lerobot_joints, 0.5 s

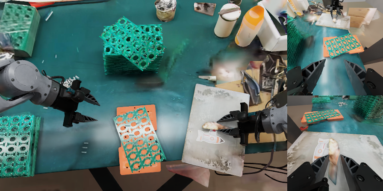R joints -15 -40 -49 -54 67 -40 51, 376 -273 25, 4 73 -68, 100 -5 0, 28. L joints 29 -20 -1 -103 -36 11 -47, 342 143 124, 3 -64 -77, -100 -4 0, 49. Camera 101 -39 858, 40 5 -92, 12 -99 0
{"right_j1.pos": -15.4, "right_j2.pos": -39.7, "right_j3.pos": -49.4, "right_j4.pos": -54.4, "right_j5.pos": 66.8, "right_j6.pos": -39.7, "right_j7.pos": 51.1, "right_grip.pos": 34, "left_j1.pos": 29.2, "left_j2.pos": -20.2, "left_j3.pos": -0.8, "left_j4.pos": -102.8, "left_j5.pos": -36.4, "left_j6.pos": 10.6, "left_j7.pos": -46.6, "left_grip.pos": 59}

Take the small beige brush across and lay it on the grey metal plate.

{"right_j1.pos": -15.6, "right_j2.pos": -39.7, "right_j3.pos": -49.4, "right_j4.pos": -53.9, "right_j5.pos": 67.1, "right_j6.pos": -39.7, "right_j7.pos": 50.9, "right_grip.pos": 59, "left_j1.pos": 29.2, "left_j2.pos": -20.2, "left_j3.pos": -0.8, "left_j4.pos": -102.8, "left_j5.pos": -36.4, "left_j6.pos": 10.6, "left_j7.pos": -46.6, "left_grip.pos": 59}
